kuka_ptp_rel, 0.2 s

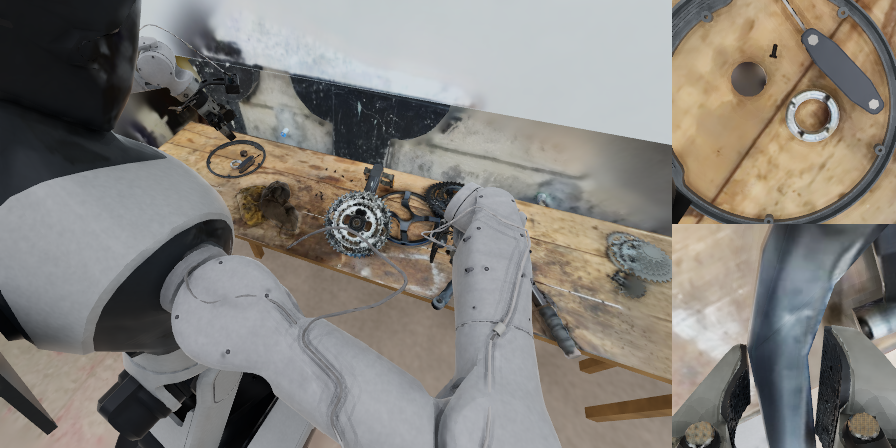R joints 20 -2 -13 -106 -6 36 76, 384 -482 64, 23 -14 -96, -29 -95 7, 28. L joints -17 -9 8 -110 -2 -12 -58, 437 306 129, 38 -32 -87, -64 -77 0, 89. Camera -41 -411 658, 51 34 -79, 55 -83 -1

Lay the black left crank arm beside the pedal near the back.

R: PTP_REL {A1 2.36, A2 -2.55, A3 2.16, A4 -1.28, A5 -1.23, A6 -5.45, A7 4.37}
R: GRIP(0.0)
L: PTP_REL {A1 0.02, A2 -0.03, A3 -0.01, A4 0.04, A5 0.00, A6 -0.02, A7 0.05}
L: GRIP(90.1)
